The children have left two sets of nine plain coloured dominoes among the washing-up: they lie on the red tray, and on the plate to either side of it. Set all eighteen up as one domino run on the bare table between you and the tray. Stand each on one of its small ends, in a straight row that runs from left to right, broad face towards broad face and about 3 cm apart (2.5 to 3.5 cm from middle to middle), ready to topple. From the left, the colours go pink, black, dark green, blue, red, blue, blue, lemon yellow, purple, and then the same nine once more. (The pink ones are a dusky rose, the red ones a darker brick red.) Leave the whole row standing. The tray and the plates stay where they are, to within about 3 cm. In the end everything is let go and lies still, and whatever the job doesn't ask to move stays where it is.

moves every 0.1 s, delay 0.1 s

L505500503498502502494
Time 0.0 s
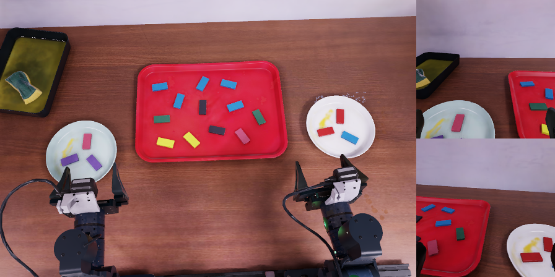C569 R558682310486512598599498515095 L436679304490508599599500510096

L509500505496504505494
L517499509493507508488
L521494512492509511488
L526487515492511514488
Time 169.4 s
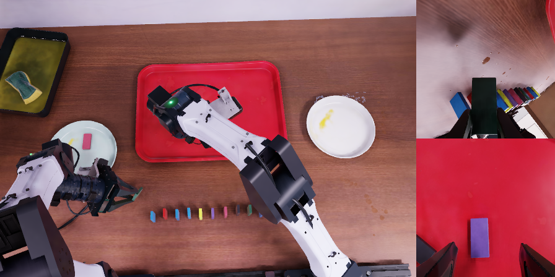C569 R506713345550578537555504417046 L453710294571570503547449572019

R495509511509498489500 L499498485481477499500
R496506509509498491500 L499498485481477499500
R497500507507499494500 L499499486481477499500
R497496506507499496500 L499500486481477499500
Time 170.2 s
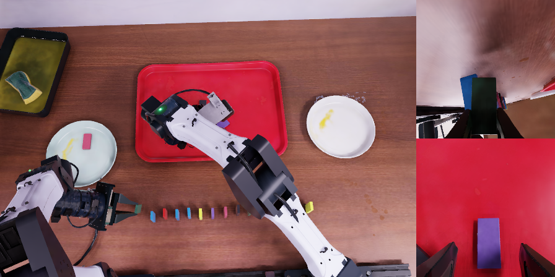C569 R505718347556572541557503418046 L455712286573568504511483598019

R496494504505499499500 L500502494488484501500
R499498502503499498500 L501503494490486501500
L501504495492489501500
L501504495495491501500
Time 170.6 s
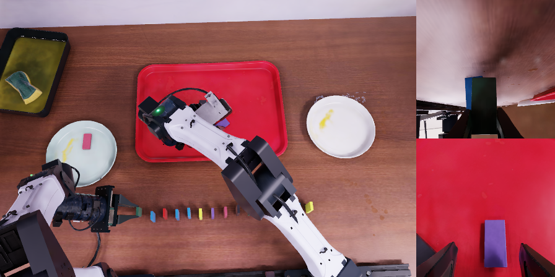C569 R504716348557569545558505418046 L455713285572569505499493600019

L501502496497494501500
L500500497498496501500
L500498498500497501500
L499498499
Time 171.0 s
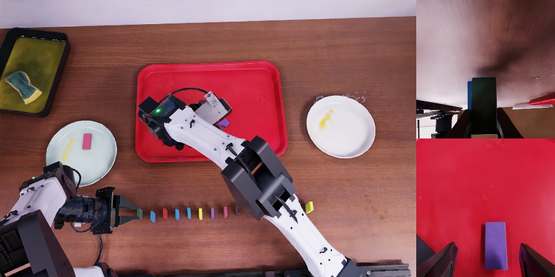C569 R505716348557569545558505418046 L455714285572569505496496600019

L499498499
L500498499
L500498499
hold
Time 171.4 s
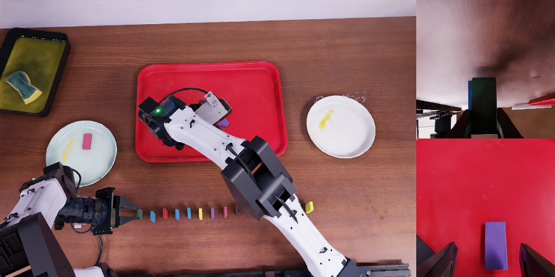C569 R505716348557569545558505418046 L456714284572569507495496600019

hold
hold
hold
hold
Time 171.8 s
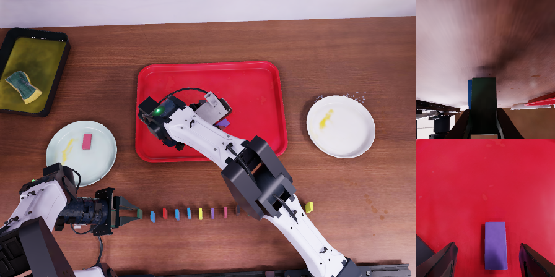C569 R505717348557569545558505418046 L456714284572569507494495600019

R501509497498500499500 L499501501
R502517495496500497500 L499501501499500499500
R503520495496500496500 L499503500497500499500
R502520495496500497500 L500504498496500498500
R500510497 L501505497495500498500
R499504498 L501505497495500498500
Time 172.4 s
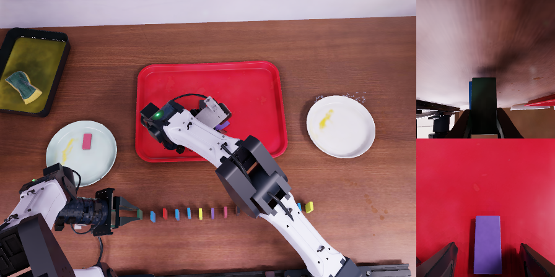C569 R506722347560568542558500418046 L456715284572569506494498600019

R499504498 L501504498496500498500
R500504497 L501503499497500498500
R500504497498500500494 L500502499
R500504497498500500494
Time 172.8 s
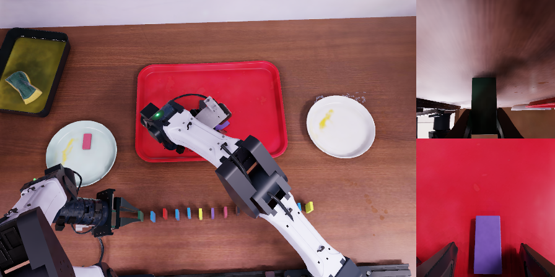C569 R506722347560568543558500418043 L456715283573568504494500600019

R500504497498500500488 L500502500498500499534
R499504497498500500488 L501502500498501499535
R499503498499500500488 L500501500499501499519
R499502498499500501488
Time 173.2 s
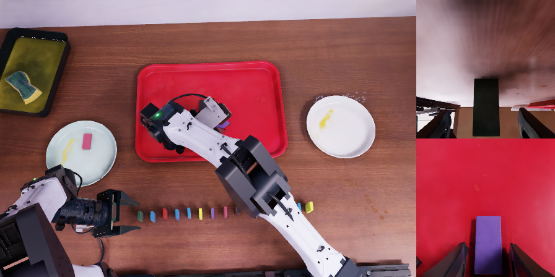C569 R506722347560567543558500419027 L456716283574567503493503600053

R497492500500500503488 L498496502504499502500
R496483501502500504488 L496492503507498503500
R497479501502500505490 L493487504512496506500
R497475501503500505494 L492485502515495507500
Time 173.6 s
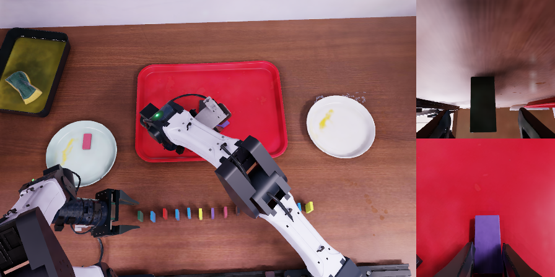C569 R506722347560567543558500419019 L454713284571570511491493599053

R501467498502501508494 L493480503516498509500
R503459497502501510494 L494477505517501511500
R509451493501503515504 L498474512515507513494
R515447491500504519500 L500473519514511516494
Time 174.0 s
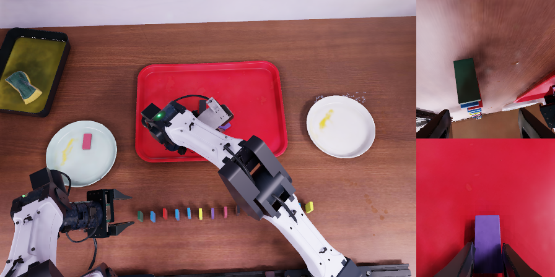C569 R507718344557571541557502418019 L453707286564574523492477597051

R522451487498504521500 L504474529514513517495
R529457485496505521500 L507476534514512518500
R532465482494504521500 L510480536513511518500
R531470479494504521500 L511482537513510519500
